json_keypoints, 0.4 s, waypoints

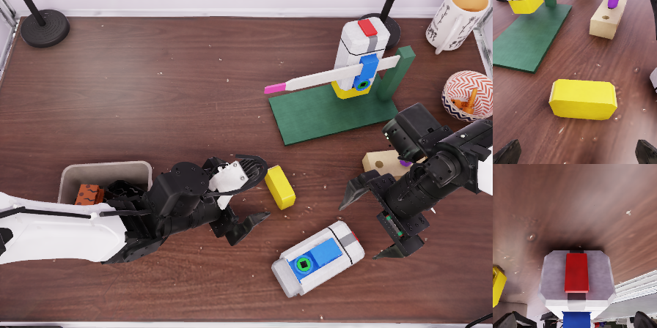R 186 -197 80, -23 44 -87, -87 -49 -2, 94. L 256 -8 63, 42 -75 -51, -87 -49 0, 94. Camera 3 0 723, 43 0 -90, 0 -100 0
{"right": {"points": [213.2, -250.4, 184.2, 235.0, -169.3, 81.4, 136.2, -225.4, 79.0]}, "left": {"points": [205.7, 82.0, 123.9, 207.0, -36.0, 63.1, 305.9, 19.8, 63.0]}}

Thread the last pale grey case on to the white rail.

{"right": {"points": [207.4, -231.2, 149.0, 230.4, -149.6, 46.6, 130.7, -205.1, 43.7]}, "left": {"points": [223.5, 51.3, 103.2, 214.7, -66.9, 43.2, 318.5, -19.3, 42.9]}}
